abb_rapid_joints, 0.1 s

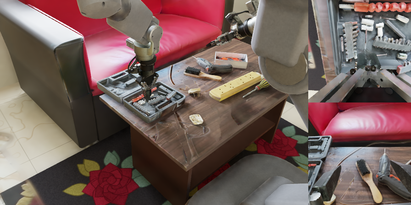R joints -90 68 24 115 19 -27 8, 423 -209 190, 81 13 -58, 16 -99 1, 88. L joints 0 -61 76 -76 -138 24 -52, 425 141 41, 0 0 -100, 9 -100 0, 1. Camera -305 683 705, 63 -50 -59, -62 -79 0
T_ROB_R: MoveAbsJ [-89.8,68.5,24.1,115.2,19.2,-27.1,8.0], vmax, fine, tool0;
T_ROB_R: g_MoveTo 88.2;
T_ROB_L: MoveAbsJ [-0.3,-60.9,75.5,-76.0,-138.3,24.0,-52.4], vmax, fine, tool0;
T_ROB_L: g_MoveTo 0.9;

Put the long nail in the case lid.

T_ROB_L: MoveAbsJ [-1.0,-60.2,75.2,-77.5,-138.9,23.9,-53.2], vmax, fine, tool0;
T_ROB_L: g_MoveTo 0.0;
